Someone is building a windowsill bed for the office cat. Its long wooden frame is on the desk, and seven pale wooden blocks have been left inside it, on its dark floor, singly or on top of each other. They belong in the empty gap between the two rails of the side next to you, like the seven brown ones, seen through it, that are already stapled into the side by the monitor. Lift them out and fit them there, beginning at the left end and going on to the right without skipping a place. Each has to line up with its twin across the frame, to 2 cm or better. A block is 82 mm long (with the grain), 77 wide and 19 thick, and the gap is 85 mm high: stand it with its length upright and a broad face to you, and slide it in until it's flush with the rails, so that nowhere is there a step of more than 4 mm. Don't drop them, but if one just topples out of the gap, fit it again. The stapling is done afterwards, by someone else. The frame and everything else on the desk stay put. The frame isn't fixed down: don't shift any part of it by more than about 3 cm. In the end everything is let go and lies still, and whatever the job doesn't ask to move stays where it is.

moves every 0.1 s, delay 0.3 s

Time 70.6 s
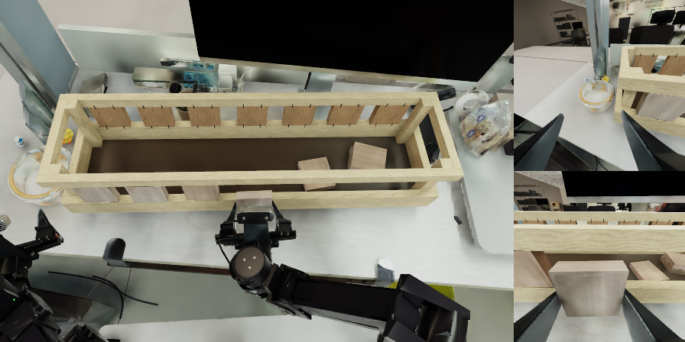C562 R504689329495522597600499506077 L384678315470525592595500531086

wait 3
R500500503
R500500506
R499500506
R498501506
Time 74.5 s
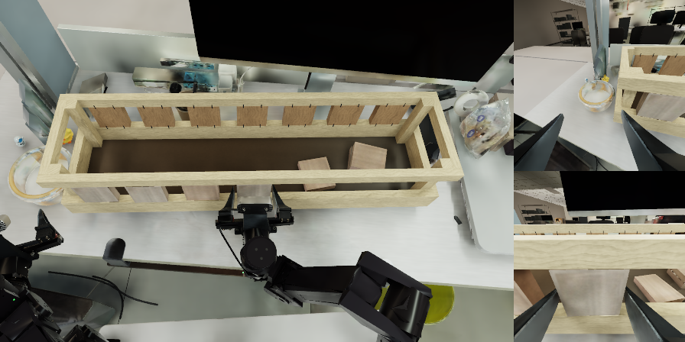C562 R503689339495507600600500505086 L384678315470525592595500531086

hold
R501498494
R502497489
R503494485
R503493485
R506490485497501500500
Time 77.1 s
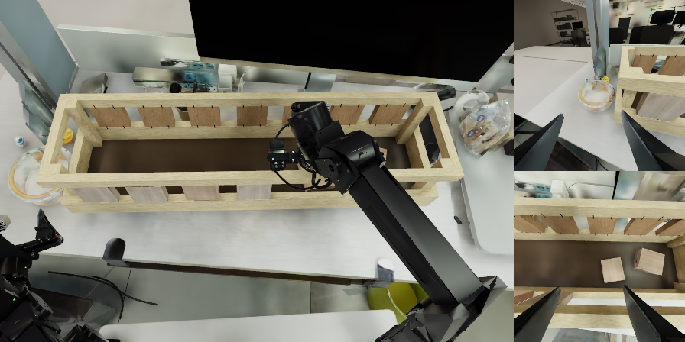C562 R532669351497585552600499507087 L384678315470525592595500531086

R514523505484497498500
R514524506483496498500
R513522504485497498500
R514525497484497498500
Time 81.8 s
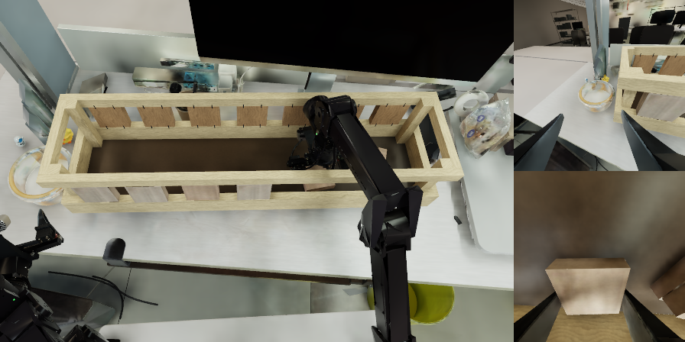C562 R545712356502599490598500520077 L384678315470525592595500531086

R497441503518505503490
R496437504521506503490
R496439501522506503490
R497440499522506502490
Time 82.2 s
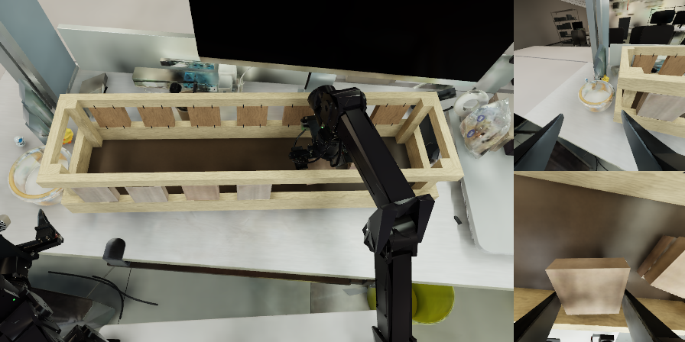C562 R545696357498600503599501517077 L384678315470526592595500531086

R496444494523506502490
R496447489523506502490
R495454482524505502490
R496461477524505502490
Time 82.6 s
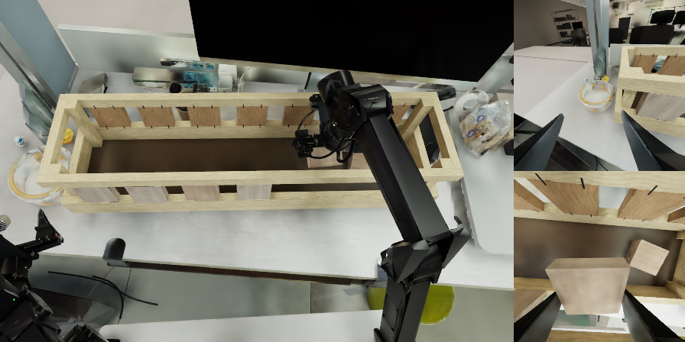C562 R543676356496596527599501512077 L384678315470526592595500531086

R495474473524505502490
R496484472523504503490
R497491482518504502490
R496499485518504502490
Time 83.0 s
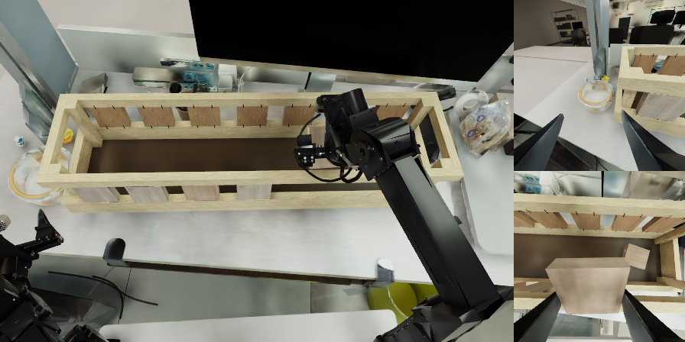C562 R541661346496585552600500508077 L384678315470526592595500531086

R496509482520504502490
R496507484517503502490
R497508491518503503490
R497517491520503503490
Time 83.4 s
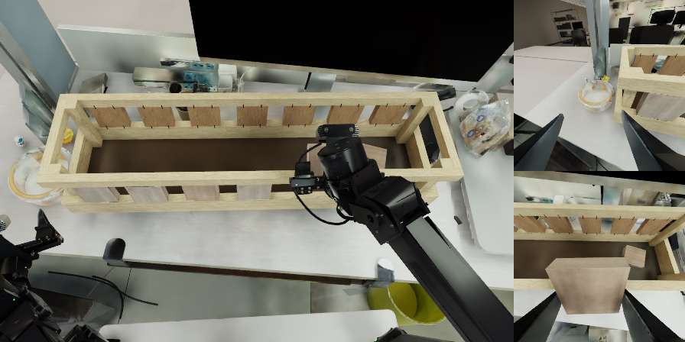C562 R539662335496573568600499507077 L384678315470526592595500531086

R496519491518503503490
R495518497519503504490
R495520500520503504490
R496519501518503504490
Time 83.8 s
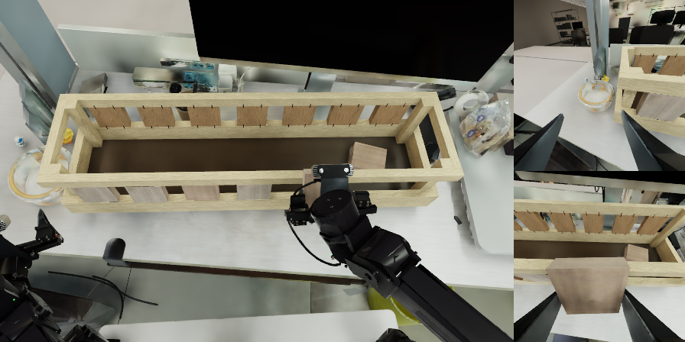C562 R538671328496559581600498507077 L384678315470526592595500531086

R496511505516502504490
R497506508514502504490
R497506508512502503490
R498504507510502503490
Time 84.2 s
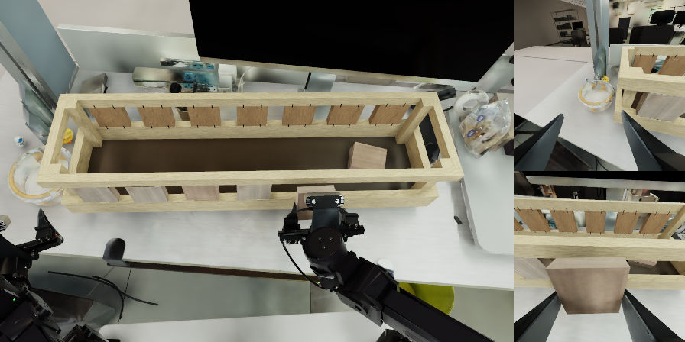C562 R536683326495544590600498506077 L384678315470526592595500531086

R499501506509502503490
R499499505507502503490
R499499505506502502490
R500500506506502502490
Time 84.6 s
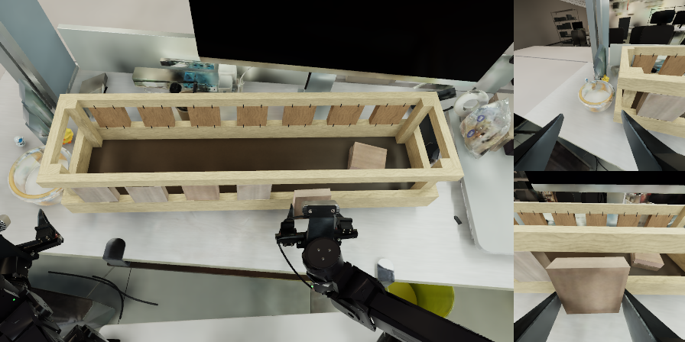C562 R535688328495534594600499506077 L384678315470526592595500531086

R500500506506502502490
R500500506506502502490
R501497504505502502490
R502495503504502502490
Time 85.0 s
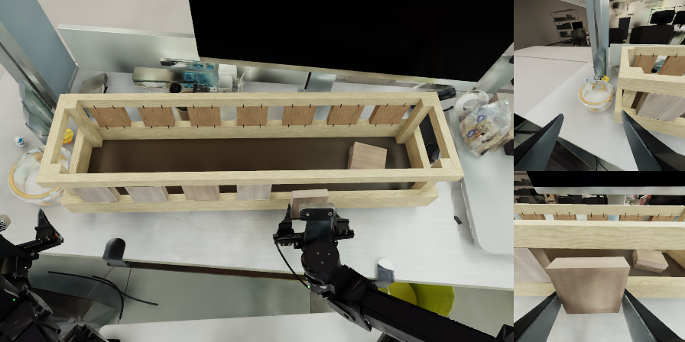C562 R534691329494529596600499507077 L384678315470526592595500531086

R502494502503502502490
R502496502502502502490
R502496501
R502496501
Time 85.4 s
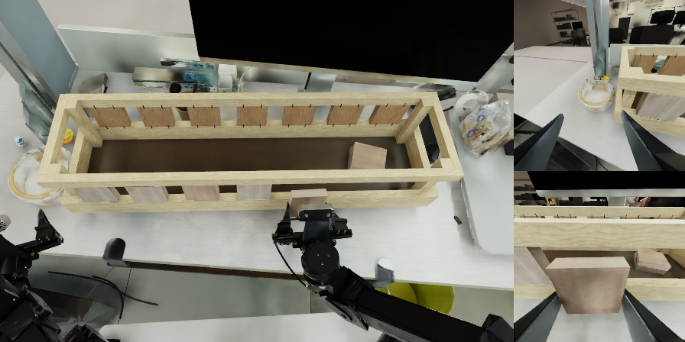C562 R534691330494526596600499507077 L384678315470526592595500531086

R501497501
R501498501
hold
hold
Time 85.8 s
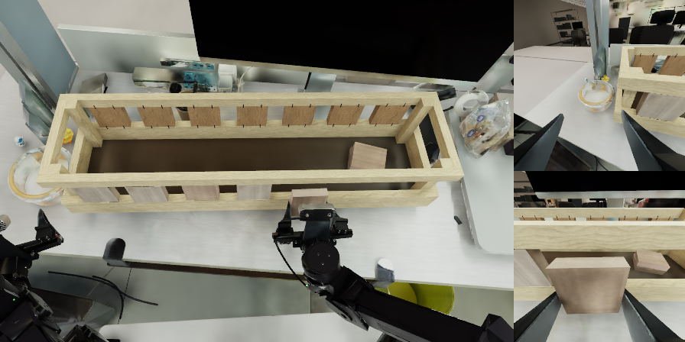C562 R534690330495525597600500505077 L384678315470526592595500531086

hold
R500500503
R500501506
R499500505
R496498505
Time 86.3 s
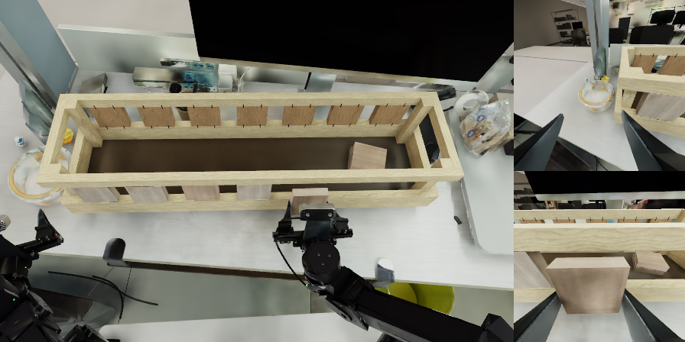C562 R534690331495524597600500505077 L384678315470526592595500531086

R496498507
R497499505
R496498505
R496498506
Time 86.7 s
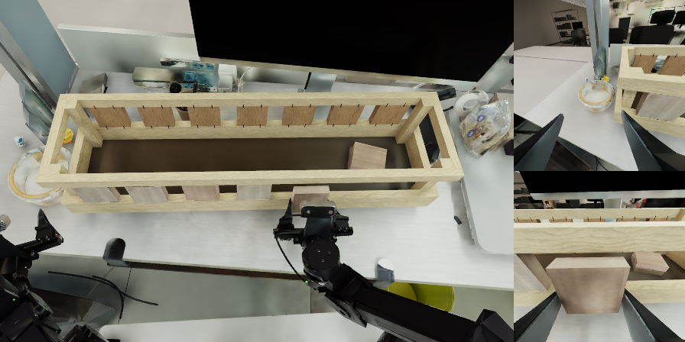C562 R535691332497525597600500503077 L384678315470526592595500531086

R496495505
R497492503
R497494501
R497497504
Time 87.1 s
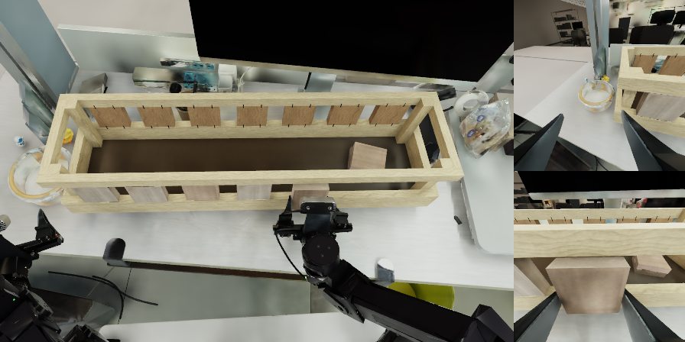C562 R535690334497524597600501503077 L384678315470526592595500531086

R497497507
R497497506
R497497506504498500490
R496498507508498500490
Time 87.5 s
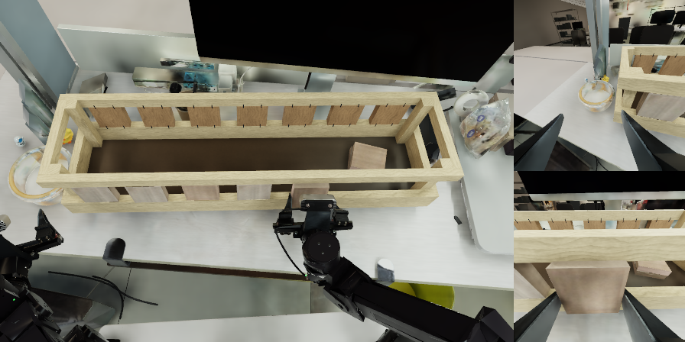C562 R535690335496525597600500504077 L384678315470526592595500531086

R496498506508499501490
R497498505509499501490
R498499506509499501490
R499499504507499501490
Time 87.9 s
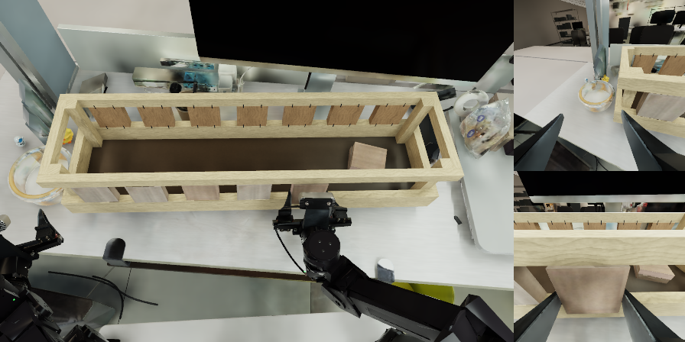C562 R534690338496519598600500504077 L384678315470526592595500531086

R498500502503499500490
R498501501
R498501500
R498501500
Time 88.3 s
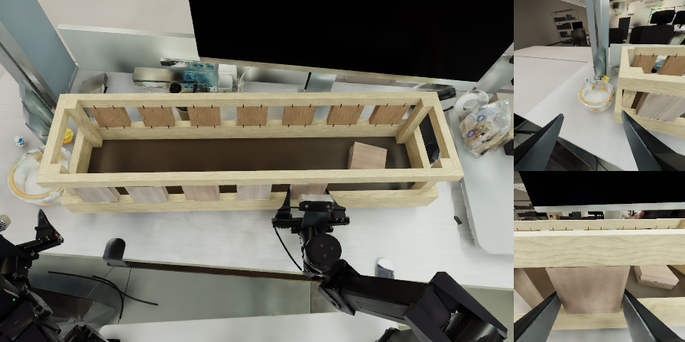C562 R534690339497511599600500503077 L384678315470526592595500531086

R498501500
R498501500
R498501500
R498501500
hold
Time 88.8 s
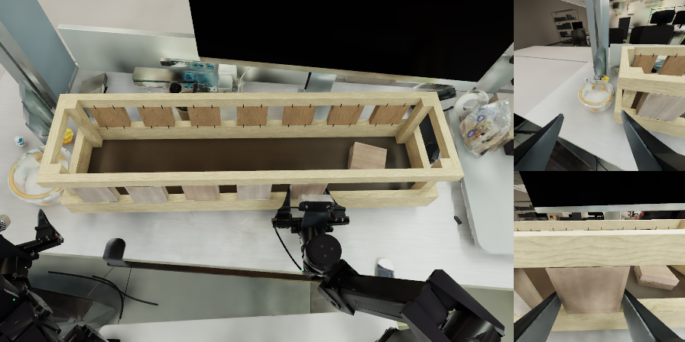C562 R534690339496511599600500504077 L384678315470526592595500531086

hold
R499501500500499500514
R499501500500499500511
R499501499500500500510
hold
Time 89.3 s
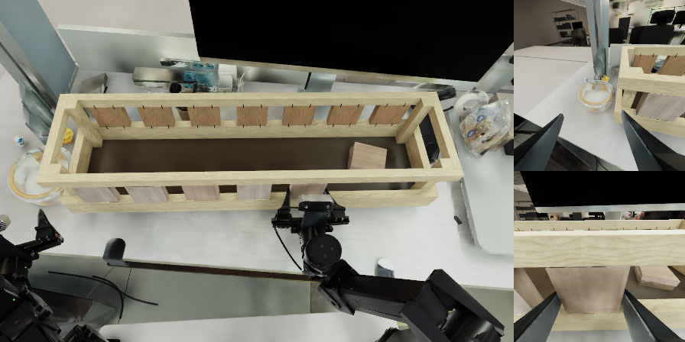C562 R534690339496511599600500504077 L384678315470526592595500531086

R502500500
hold
hold
R501498495
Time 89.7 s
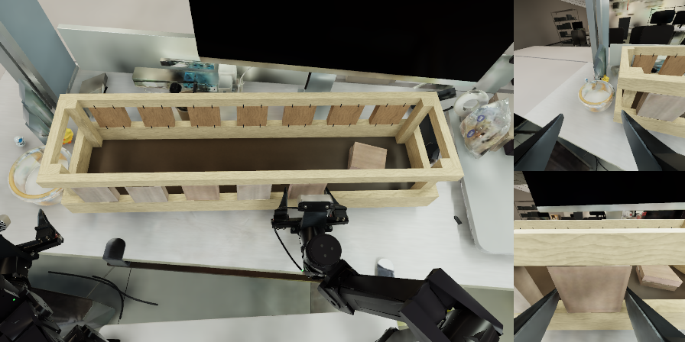C562 R534690339495511599600500505087 L384678315470526592595500531086

R502497489
R502495486
R502497486
R504493484497499497500
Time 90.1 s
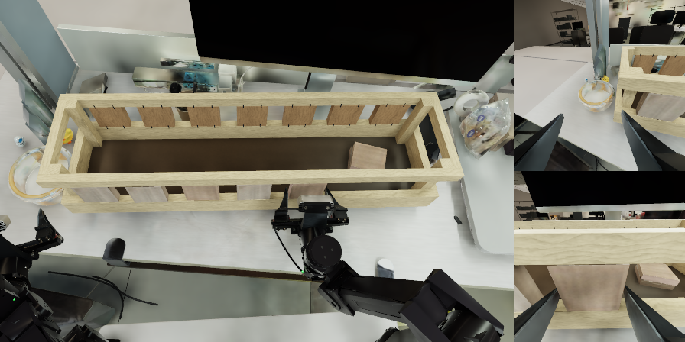C562 R534690338496510599600500504087 L384678315470526592595500531086

R507489483495498496500
R510484486492496493500
R511483489488495489500
R512478493485492487500
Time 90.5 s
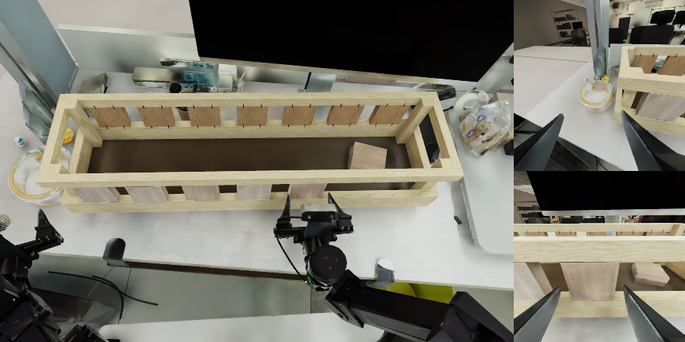C562 R535686333495511599600499505087 L384678315470526592595500531086

R514478494483491485500
R515480498482490484500
R516480501482489484500
R517482508482488485500
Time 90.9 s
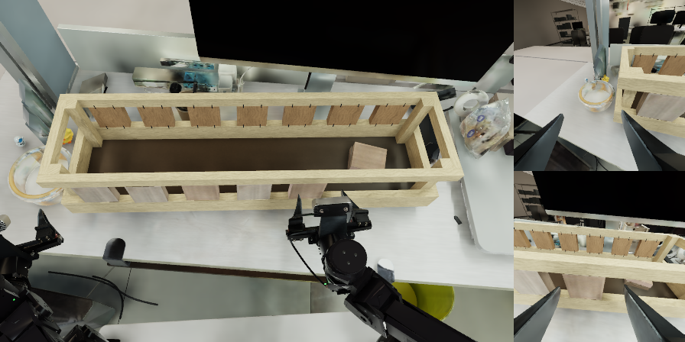C562 R540675329491523597599491512087 L384678315470526592595500531086

R516484512482488486500
R516489518482487486500
R516491520483487487500
R516495523483487487500
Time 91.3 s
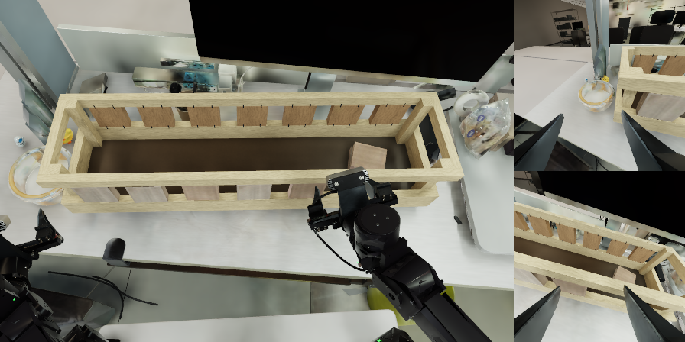C562 R547664332487544589594478525087 L384678315470526592595500531086

R516498524483487488500
R517503526483487488500
R517506525484487488500
R509506513489491493500
